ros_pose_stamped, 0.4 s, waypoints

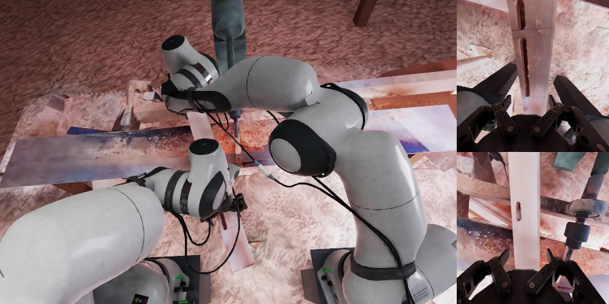R 593 166 104, 3 -1 -100, 25 -97 1, 89. L 176 72 80, -28 -4 -96, 24 -97 -3, 90. Camera 3 -1 910, 45 6 -89, -4 -100 -9
right_pose: {position: {x: 0.5927, y: 0.1658, z: 0.1036}, orientation: {x: 0.992, y: 0.128, z: 0.013, w: 0.006}}
right_gripper: {position: 0.0893}
left_pose: {position: {x: 0.1756, y: 0.0721, z: 0.0804}, orientation: {x: 0.982, y: 0.120, z: -0.143, w: 0.004}}
left_gripper: {position: 0.0896}

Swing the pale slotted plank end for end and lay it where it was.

right_pose: {position: {x: 0.5867, y: 0.1710, z: 0.0770}, orientation: {x: 0.992, y: 0.127, z: 0.000, w: 0.002}}
right_gripper: {position: 0.0896}
left_pose: {position: {x: 0.1799, y: 0.0619, z: 0.0782}, orientation: {x: 0.981, y: 0.125, z: -0.147, w: 0.019}}
